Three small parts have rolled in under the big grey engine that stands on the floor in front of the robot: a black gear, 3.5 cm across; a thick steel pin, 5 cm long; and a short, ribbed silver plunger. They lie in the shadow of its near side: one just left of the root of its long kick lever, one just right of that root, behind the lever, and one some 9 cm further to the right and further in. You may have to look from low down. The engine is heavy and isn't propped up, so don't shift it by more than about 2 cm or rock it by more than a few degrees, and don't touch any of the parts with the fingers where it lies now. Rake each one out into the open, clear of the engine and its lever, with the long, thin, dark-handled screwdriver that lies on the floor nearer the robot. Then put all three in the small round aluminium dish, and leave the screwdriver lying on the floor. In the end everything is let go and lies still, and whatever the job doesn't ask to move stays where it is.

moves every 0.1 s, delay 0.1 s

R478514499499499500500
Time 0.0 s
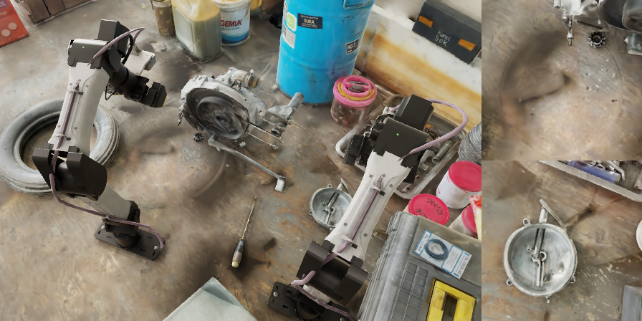C554 R578671371518585549593502463094 L433672430519588543592500461094

R457529497499498501500
R441536494499499500500
R441533492500502499500
R444534492500504499500
R448536492500507499500
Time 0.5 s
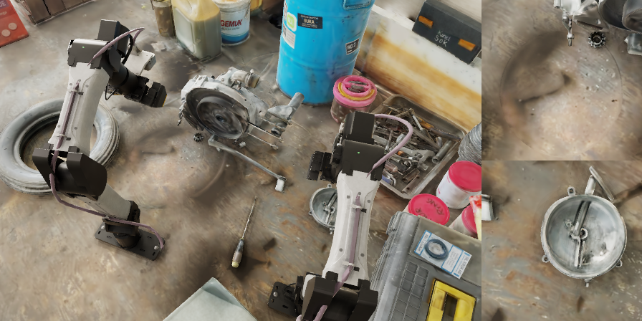C554 R556685370511588546596502474094 L433672430519588543592500461094

R450537490501508499500
R452536490502509499500
R454537488503510500490
R454537487503510500490
R455538484503509500486
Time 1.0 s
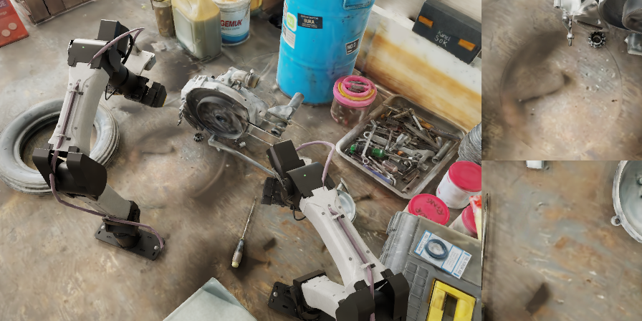C554 R531704365509590542598500479087 L433672430519588543592500461094

R455540483504509500491
R455541481504509500486
R454541480504509501490
R457540480504508501487
R461539480504508501492
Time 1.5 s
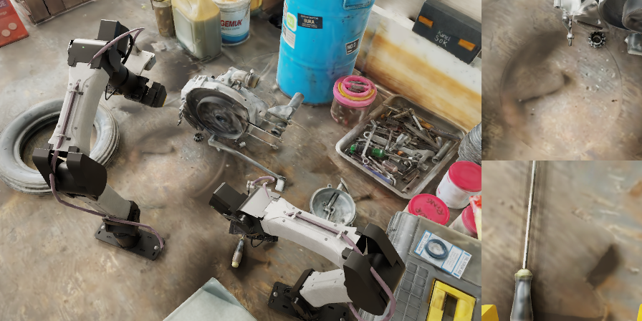C554 R508723355510591541598498480065 L433672430519588543592500461094

R475533481504508501500
R487527482504507501500
R497514491505506501500
R499504498505505501500
R499498503505503501500
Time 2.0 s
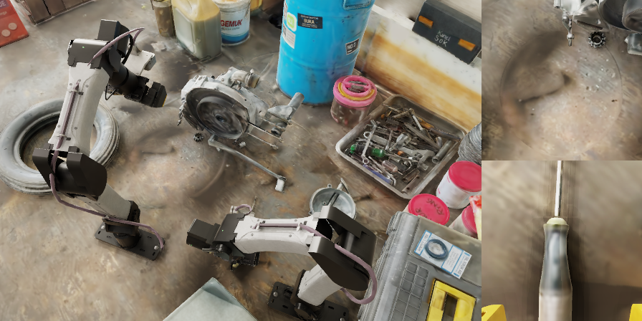C554 R500736346512591540597498476059 L433672430519588543592500461094

R499498504505502501500
R499498504504501500500
R499498504504500500500
R500498503503500500500
R500498502
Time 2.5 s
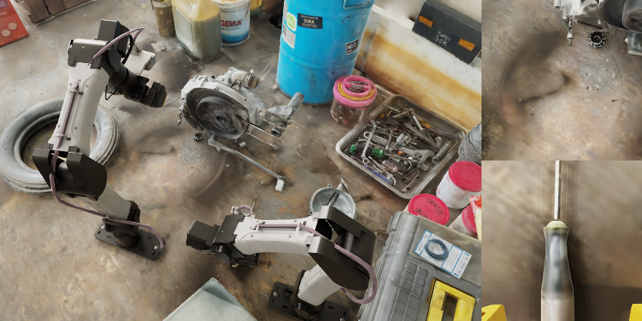C554 R500736347512590541597499474059 L433672430519588543592500461094

hold
hold
hold
hold
R497512496497500501490
R494525492494501502490
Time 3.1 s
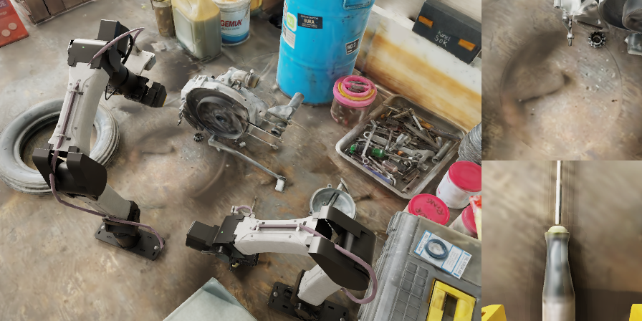C554 R500736347512589543597500474057 L433672430519588543592500461094

R495529490493501500492
R497528488492500499500
R497522490494500500500
R498519492495500501500
R500513493496500500500
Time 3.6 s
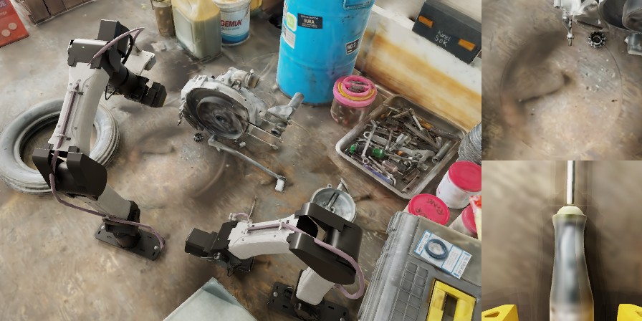C554 R498745346511591541596500474047 L433672430519588543592500461094

R501507494496500500500
R499503495496500500500
R499502496496500500500
R499502496497500500460
R499502496497500500460
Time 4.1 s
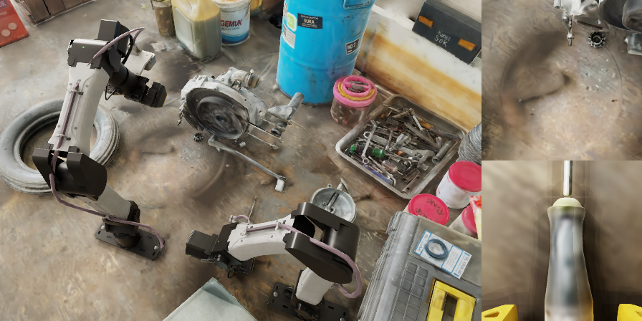C554 R498746345511591540596500474036 L433672430519588543592500461094

R499502496497500500475
R499501496497500500480
R499501497497500501480
R498501497497500501480
R498500497495500502490
R498498497493500502490
R497498497493500502490
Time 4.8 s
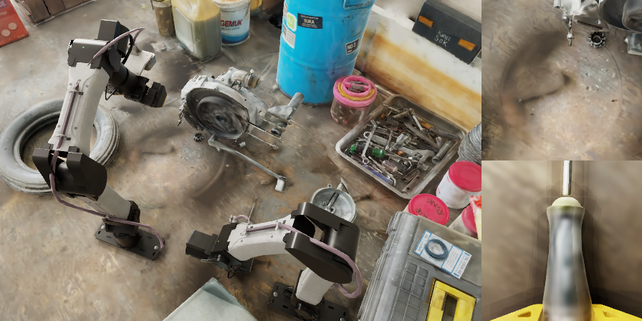C554 R498746345511591539596500473020 L433672430519588543592500461094

R497498497494500502490
R497499497495500502490
R496499497496500503490
R496499497496500503490
R496499497496500503490
R496499497496500503490
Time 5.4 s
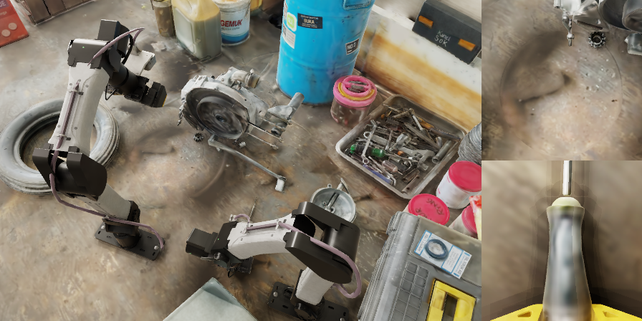C554 R498746345512592537596498474020 L433672430519588543592500461094

R496499497497500502490
R497499497498500502490
R497499498
R498499499
hold
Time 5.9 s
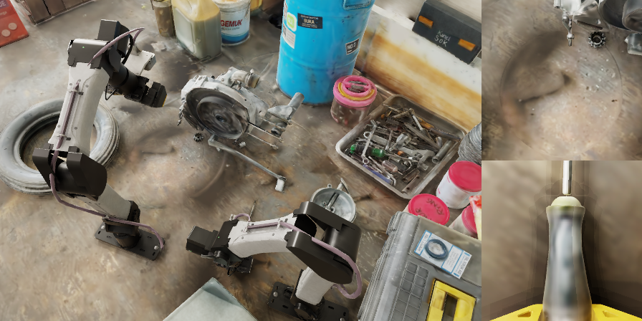C554 R498746344510594534596499473020 L433672430519588543592500461094

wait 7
R500499502
R500488509503499499490
R500478515505498498490
R505476524505490499490
R510480534506482500490
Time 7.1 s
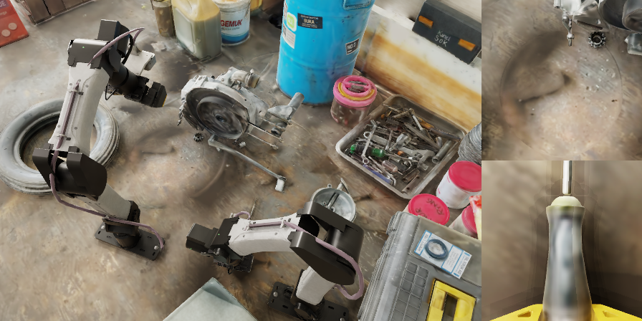C554 R498743344510594532597499474020 L433672430519588543592500461094

R522487540505473498490
R531496540503465496490
R539504541500460492490
R538506542499456490490
R533507545498454491490
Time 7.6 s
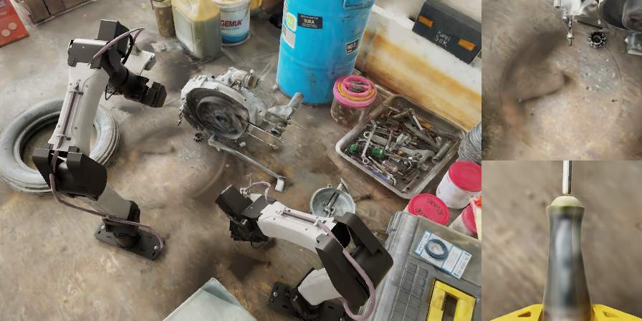C554 R506738363494593535600507498020 L433672430519588543592500461094

R529508548497452492490
R515505534498462494490
R502499521502473497490
R496497508503483498490
R497499507502491498490
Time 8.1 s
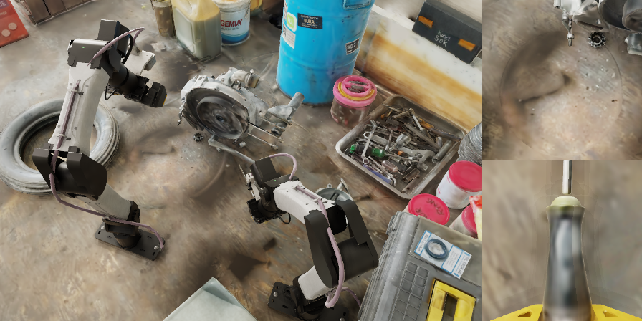C554 R516740376486595527593503537020 L433672430519588543592500461094

R499499507502495498490
R500499508502498498490
R501500506
R502500504
R502500502
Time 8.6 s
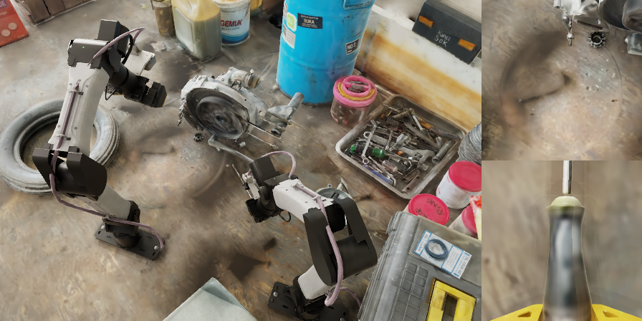C554 R515740377484595527590503543020 L433672430519588543592500461094

R502500502
R502500501
R502500501
hold
R498502516
R494504530
R491505540
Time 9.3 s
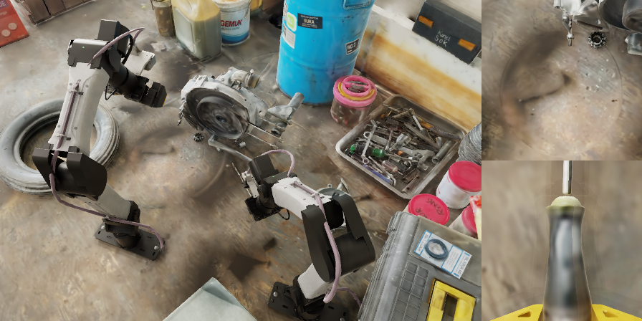C554 R515740378485595527590502543020 L433672430519588543592500461094

R491505539
R488504536
R486504533
R484504530
R484505527
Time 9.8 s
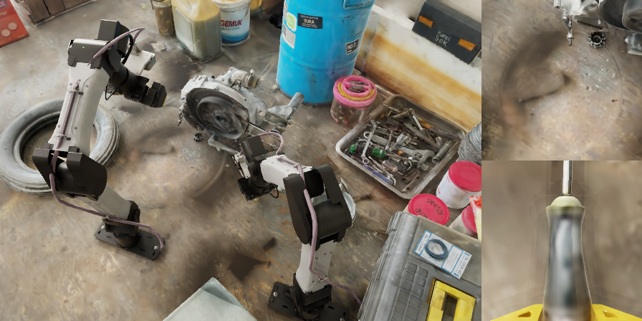C554 R509742397485595528591502542020 L433672430519588543592500461094

R487508520
R489510513
R493509504
R494505500
R495502498
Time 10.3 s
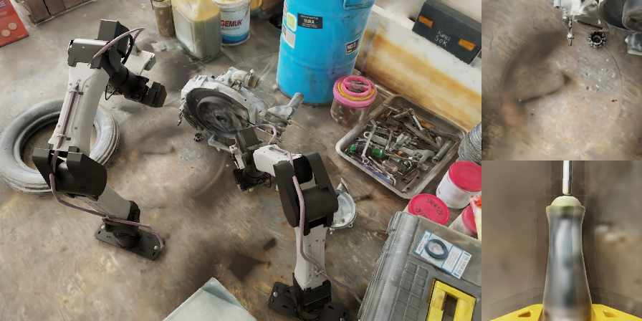C554 R506744405485595528591502542020 L433672430519588543592500461094

R495501498
R496502497
R496502497
R497502497
R499501498
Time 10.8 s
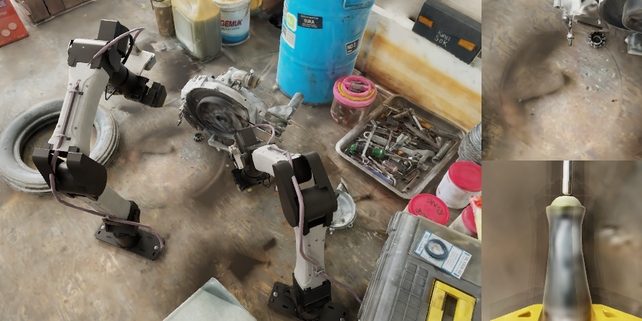C554 R505744405485595528591502542020 L433672430519588543592500461094

hold
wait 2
R499503498
R498504497
R492504494499497499490
R486504491499494499490
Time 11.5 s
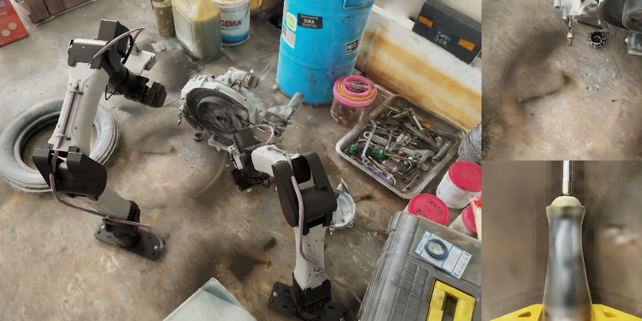C554 R504745405485595528591502542020 L433672430519588543592500461094

R482504490499492499490
R481503489499491499490
R482503489500491499490
R482502488500490499490
R482502488500490499490
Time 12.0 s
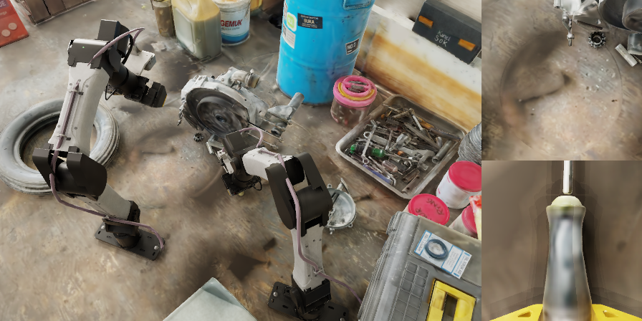C554 R497745402484595526587501549020 L433672430519588543592500461094

R483502488500490499490
R484502488500489499490
R484502488500489499490
R484502487500489499490
R483502487500490499490
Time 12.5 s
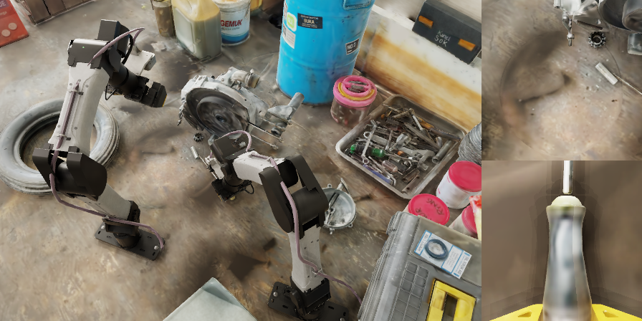C554 R490745398482595525581500559020 L433672430519588543592500461094

R483502486500490499490
R483502486500490499490
R484502485500490499490
R484502485500491499490
R484502484500491500490
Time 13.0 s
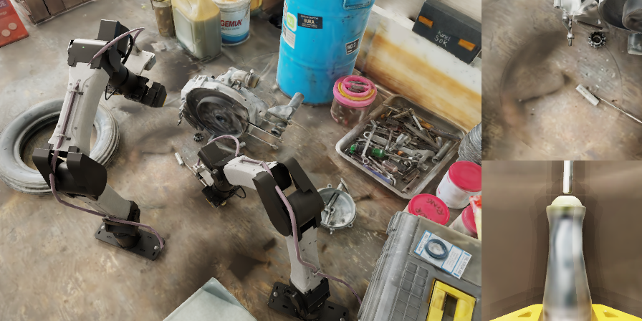C554 R482745393480595523574499567020 L433672430519588543592500461094

R484502484500491500490
R490502489499493500490
R496502494499495500490
R505497501502498502490
R511492505504499505490
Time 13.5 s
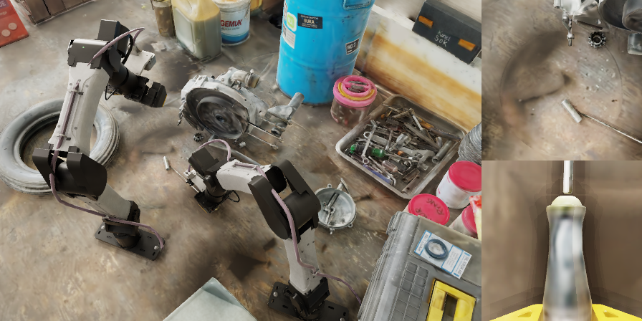C554 R477745389478595522570499572020 L433672430519588543592500461094

R526491498503507504490
R541491488500514502490
R547489486499521502490
R547490487498526502490
R548493490497529500490
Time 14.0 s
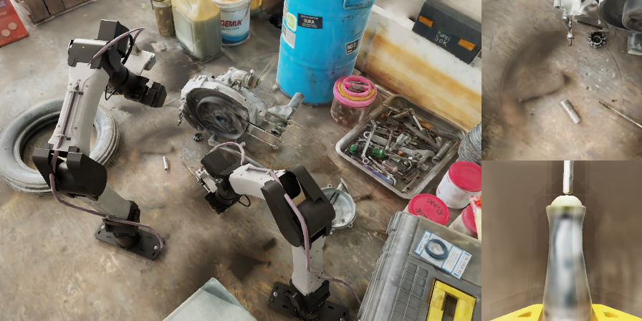C554 R486743387479594526578500563020 L433672430519588543592500461094

R549495490497530499490
R535497494498522500490
R522497495500513500490
R513499496500506500490
R511500495500504500490
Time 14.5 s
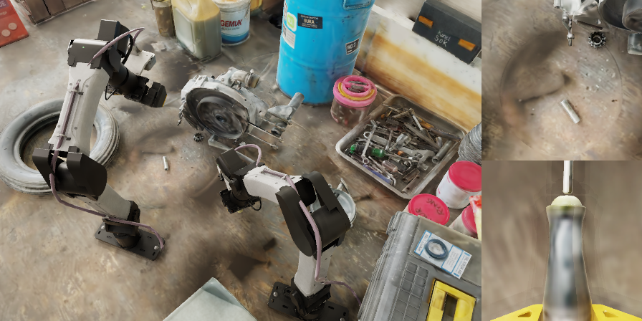C554 R497741385486595528592502540020 L433672430519588543592500461094

R511500495
R511499495
R508499497
R504499499
R502500499
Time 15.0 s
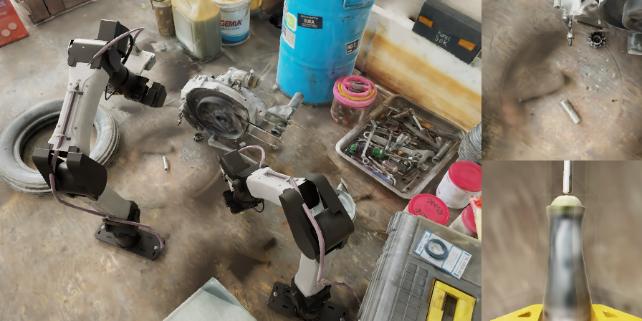C554 R500741384487595528593502537020 L433672430519588543592500461094

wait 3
R494502515
R489504531
R482505546
R479505551
R477504549
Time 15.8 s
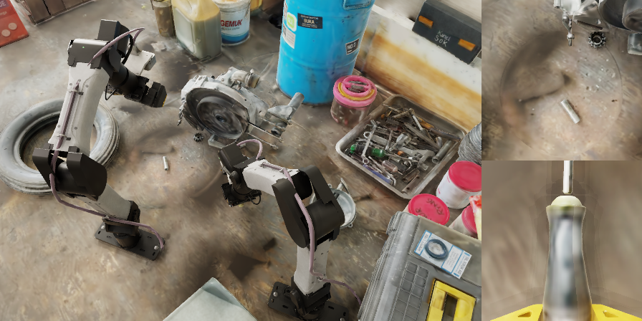C554 R498742392488595528594501535020 L433672430519588543592500461094

R477504546500497500490
R476504543500497500490
R476505541500497500490
R479506535500497501490
R482508530500497501490
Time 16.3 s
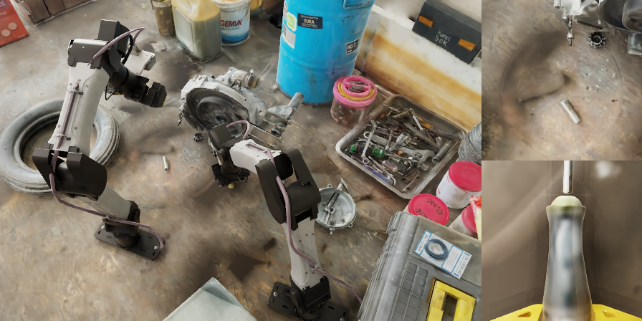C554 R490743409488595529594501535020 L433672430519588543592500461094

R488508519
R491507512
R493505508
R493504507
R493504506
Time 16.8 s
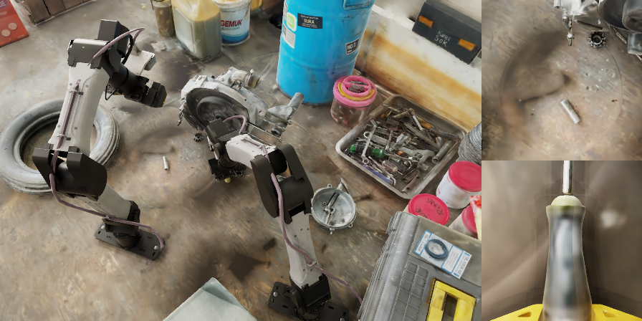C554 R488744414488595529594501535020 L433672430519588543592500461094

R495504504
R496503502
R497501501
R498500500
hold
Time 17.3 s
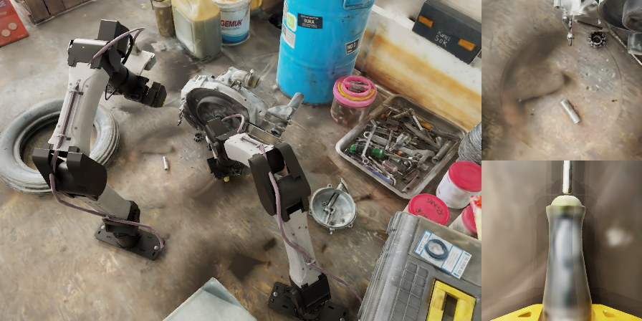C554 R487745415488595529593501537020 L433672430519588543592500461094

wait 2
R499502499
R498504497
R494504495500496498490
R490503493500493498490
R488503492501490497490
R484502489501487497490
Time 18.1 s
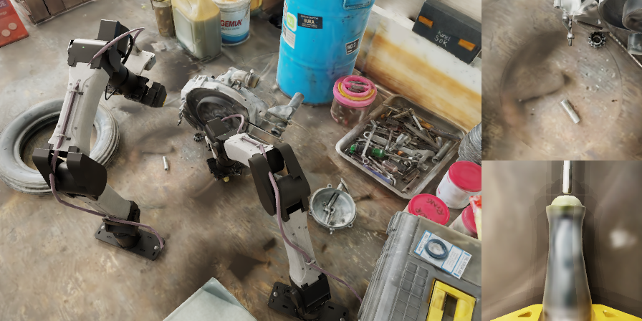C554 R486745415487595528592501539020 L433672430519588543592500461094

R482502488501486497490
R482502488501486497490
R482502488501486497490
R482502488501486497490
R482502488502486497490
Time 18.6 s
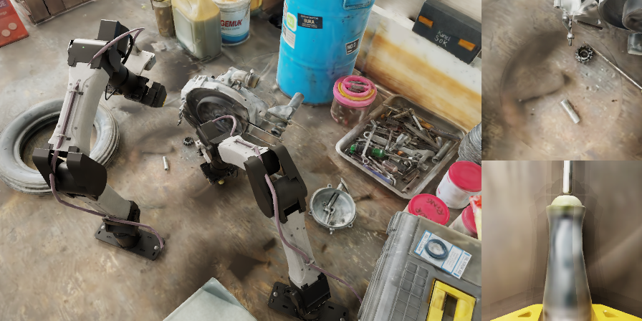C554 R481745413486595527585498552020 L433672430519588543592500461094

R482502488502486497490
R483501488502486497490
R483501488502486497490
R487501491501489498490
R491502493501493498490
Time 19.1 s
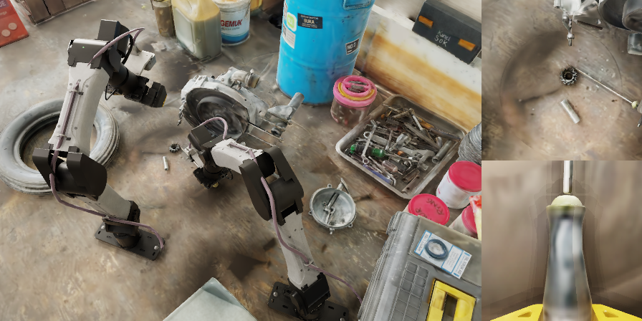C554 R476745410485595526577495564020 L433672430519588543592500461094

R501496498503496502490
R508491500506498505490
R525492478504505504490
R542489454500513503490
R549487443498519503490
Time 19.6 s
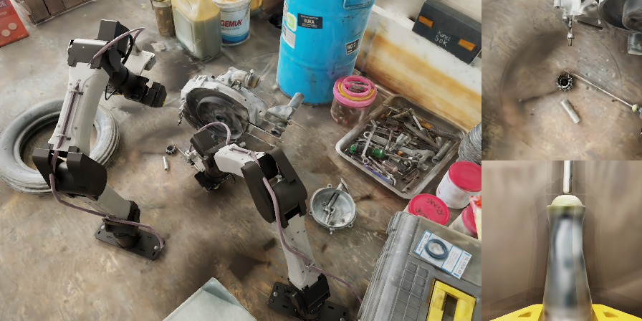C554 R478746406481594529574494567020 L433672430519588543592500461094

R549488445499524503490
R549490448499526503490
R550492450499528502490
R550493452500528502490
R550495453500529501490
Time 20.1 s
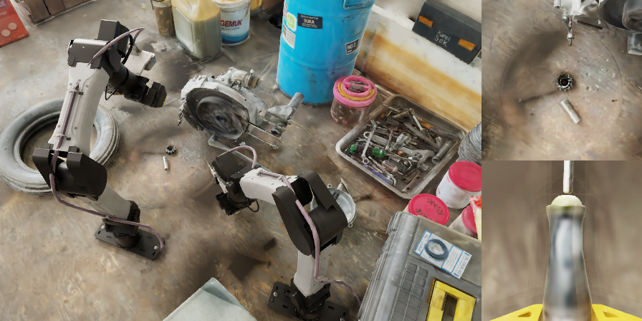C554 R496742383485594529589499547020 L433672430519588543592500461094

R551497454499529501490
R551498456499529500490
R536499472500522500490
R521501486501514500490
R512504495501508499490
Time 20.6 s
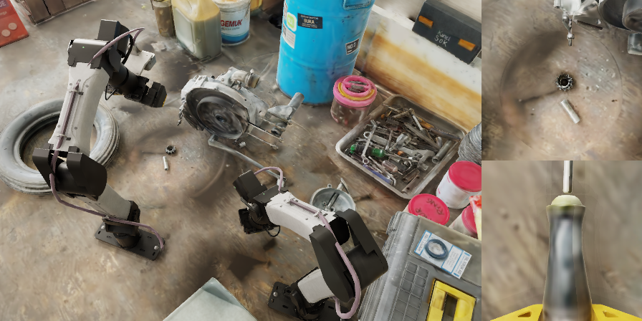C554 R511739367492595530598502520020 L433672430519588543592500461094

R511505494501505498490
R510505494501504498490
R510505494501504497490
R508502497501503498490
R505501499
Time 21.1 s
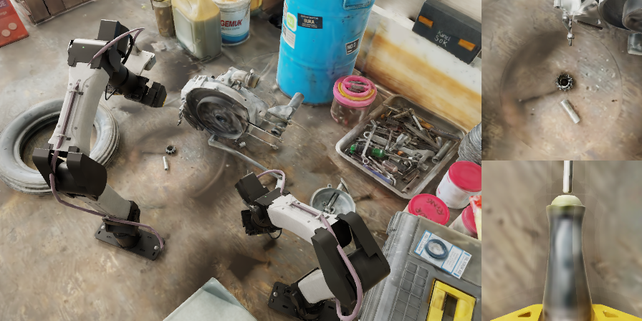C554 R513740366493595530599502515020 L433672430519588543592500461094

R502500499
hold
hold
hold
hold
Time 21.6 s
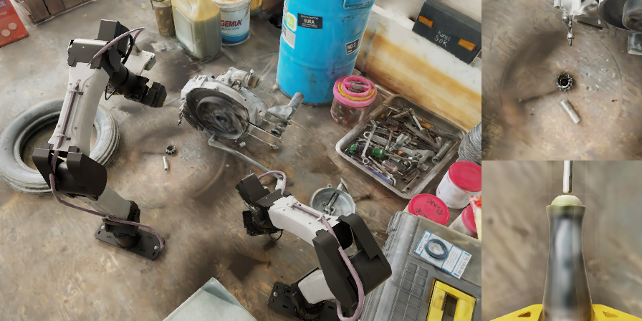C554 R514740366495595531599501513020 L433672430519588543592500461094

R503501514
R505503529
R507504540498499500490
R502501546498496501490
R497497549500494502490
R495497549500494502490
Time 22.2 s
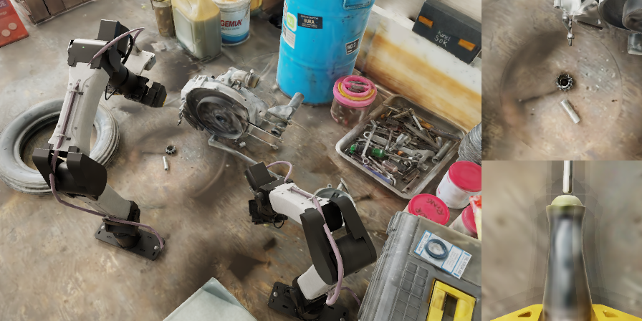C554 R519743375499596529600499508020 L433672430519588543592500461094

R491498546500494503490
R488498544500495503490
R485499541500495503490
R485500540500496503490
R487503534500496503490
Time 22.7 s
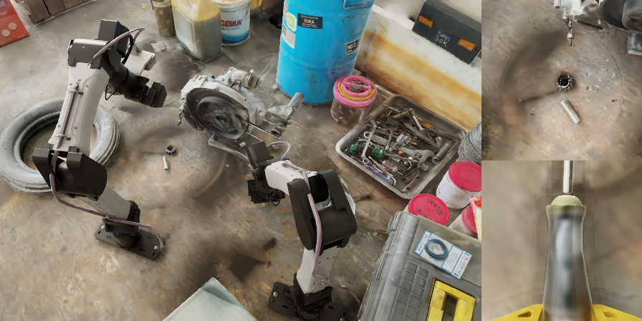C554 R518743393499596529599498510020 L433672430519588543592500461094

R488505528500497503490
R490503518500497503490
R491500513500497503490
R493499510500497503490
R493499510500497503490
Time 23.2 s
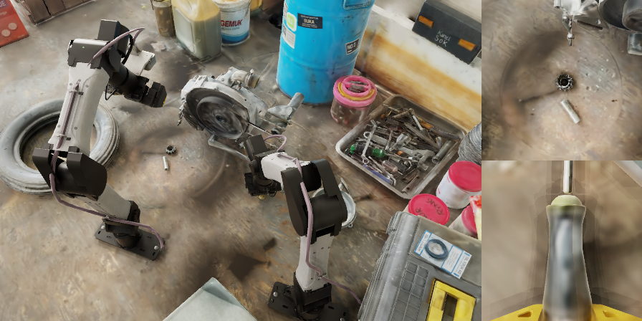C554 R516745399498596529599499511020 L433672430519588543592500461094

R493499509500497502490
R493499509500497502490
R495499506500498502490
R497500503
hold
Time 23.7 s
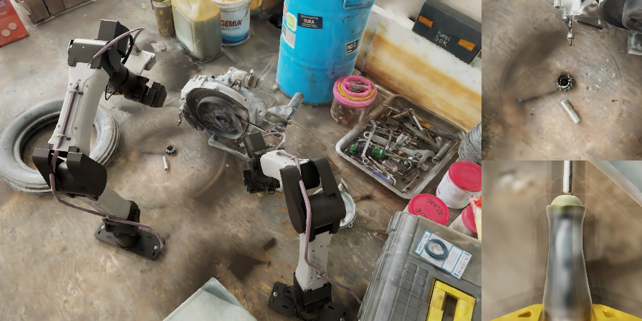C554 R515744401496595530599500513020 L433672430519588543592500461094

hold
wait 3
R499502499
R498503498499499500490
R494503496499495499490
R490502495500490498490
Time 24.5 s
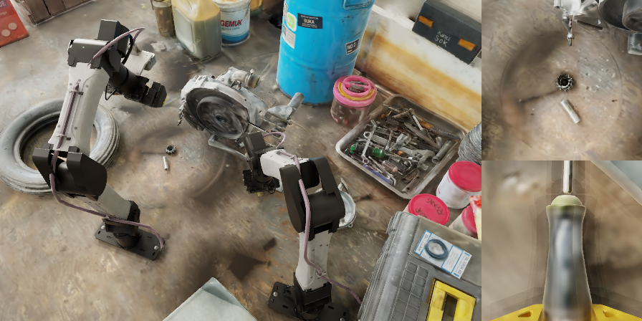C554 R515745401495596529599501513020 L433672430519588543592500461094

R487501495500487497490
R485501494500484496490
R483501493500483496490
R483501493501482496490
R483501493501482496490
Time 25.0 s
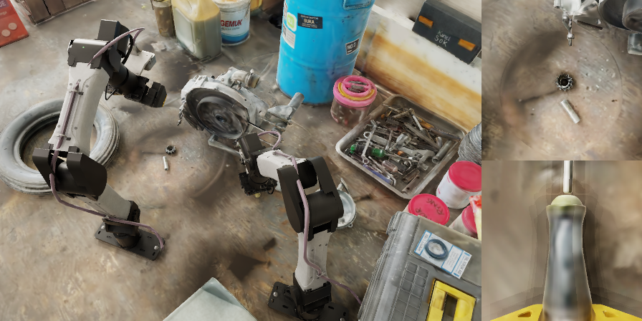C554 R512745401494596528596498528020 L433672430519588543592500461094

R483501493501482496490
R483501493501482496490
R483501493501482496490
R483500493502482496490
R482500493502482496490
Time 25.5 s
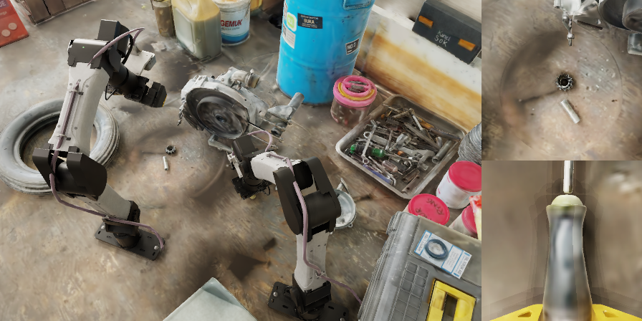C554 R507745399492596528588493546020 L433672430519588543592500461094

R480500491502484497490
R478500490501486498490
R476500488501488499490
R475500487501489500490
R474501486501490500490
